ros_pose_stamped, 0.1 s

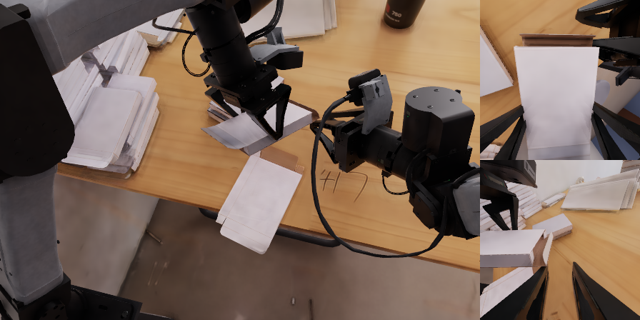R 368 -29 77, 53 76 -38, 73 -64 -26, 36. L 327 74 115, -27 -34 -90, -51 -74 43, 86. Camera 40 -10 558, 43 19 -88, 23 -97 -10
right_pose: {position: {x: 0.3682, y: -0.0287, z: 0.0767}, orientation: {x: -0.784, y: -0.276, z: -0.451, w: 0.325}}
right_gripper: {position: 0.0359}
left_pose: {position: {x: 0.3268, y: 0.0739, z: 0.1150}, orientation: {x: 0.931, y: -0.291, z: -0.078, w: 0.208}}
left_gripper: {position: 0.0859}

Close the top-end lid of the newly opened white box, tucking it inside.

right_pose: {position: {x: 0.3692, y: -0.0288, z: 0.0783}, orientation: {x: -0.781, y: -0.276, z: -0.456, w: 0.327}}
right_gripper: {position: 0.0363}
left_pose: {position: {x: 0.3266, y: 0.0738, z: 0.1149}, orientation: {x: 0.931, y: -0.291, z: -0.078, w: 0.208}}
left_gripper: {position: 0.0833}
